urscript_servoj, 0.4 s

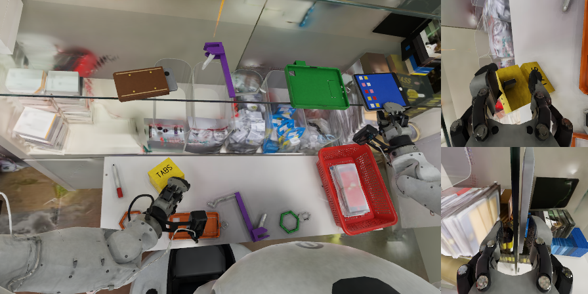R joints 14 -10 -54 -88 -88 42 7, 512 -510 230, 99 2 -11, 11 1 99, 39. L joints 25 -32 38 -117 113 31 -33, 297 132 87, 68 -55 -50, -55 8 -83, 46. Camera 139 197 855, 34 -23 -91, -7 -97 22
servoj([0.2475, -0.1747, -0.9362, -1.5389, -1.5278, 0.7377, 0.1167]) # right
rq_move(172) # right
servoj([0.4408, -0.5640, 0.6691, -2.0417, 1.9748, 0.5422, -0.5817]) # left
rq_move(157) # left

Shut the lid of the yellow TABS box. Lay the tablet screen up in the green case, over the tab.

rq_move(174) # right
servoj([0.4550, -0.5993, 0.6845, -2.0182, 2.0473, 0.5182, -0.6380]) # left
rq_move(158) # left
